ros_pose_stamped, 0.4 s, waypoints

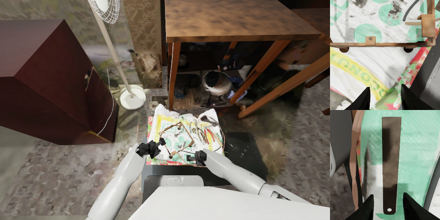R 294 -198 40, 0 -1 -100, 100 -1 0, 32. L 347 118 203, 22 -41 -89, -88 -48 1, 33. Base. Camera 161 62 1072, 51 1 -86, 0 -100 -1
right_pose: {position: {x: 0.2937, y: -0.1981, z: 0.0397}, orientation: {x: 0.711, y: 0.703, z: -0.004, w: 0.003}}
right_gripper: {position: 0.0323}
left_pose: {position: {x: 0.3474, y: 0.1184, z: 0.2029}, orientation: {x: 0.836, y: -0.494, z: 0.203, w: 0.125}}
left_gripper: {position: 0.0333}
base: {forward: 0.0000, left: 0.0000, turn_left: 0.000}

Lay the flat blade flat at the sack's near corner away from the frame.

right_pose: {position: {x: 0.2951, y: -0.1976, z: 0.0198}, orientation: {x: 0.712, y: 0.702, z: -0.002, w: 0.003}}
right_gripper: {position: 0.0336}
left_gripper: {position: 0.0340}
base: {forward: -0.0002, left: 0.0000, turn_left: 0.001}
